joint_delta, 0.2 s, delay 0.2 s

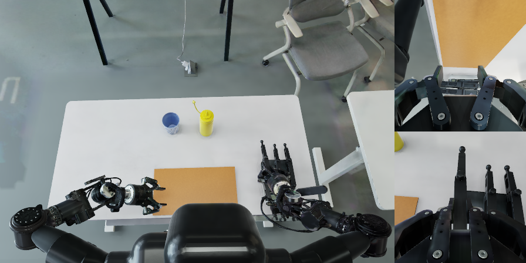R joints 34 -55 11 108 92 -1 39, 371 -290 126, 67 7 -74, 11 -99 0, 20. L joints -46 55 -6 -105 -42 9 27, 253 143 135, 9 -66 -74, 99 13 0, 59. Camera 34 -2 1272, 41 1 -91, 0 -100 -1

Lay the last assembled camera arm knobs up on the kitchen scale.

R467568490405485546493487 L500500500500500500500501
